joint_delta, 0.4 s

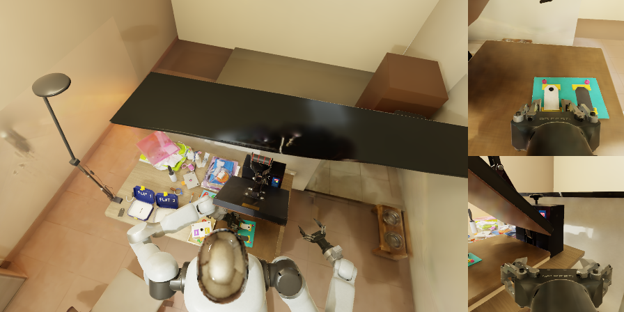R joints -120 60 74 102 40 5 -52, 305 -452 189, 89 38 -26, 39 -92 -1, 102. L joints 28 -53 38 -102 -19 30 50, 316 -101 102, -16 -71 -68, -98 21 1, 41. Camera -101 -20 1455, 56 -2 -83, -2 -100 1

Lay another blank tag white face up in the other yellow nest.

L508553476439478518497506
